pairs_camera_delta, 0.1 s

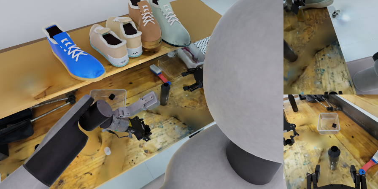R 181 -56 730, -87 24 43, 7 -80 59, 68. L 19 139 693, 60 31 74, 30 77 -56, 24. Camera 724, 0 -59 -81

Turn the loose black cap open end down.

R: position x=+0 y=+0 z=+0 rotation rx=+0.0 ry=+0.0 rz=+0.1 grip=+1 | L: position x=+2 y=-3 z=+0 rotation rx=+0.2 ry=+0.0 rz=+0.1 grip=-24
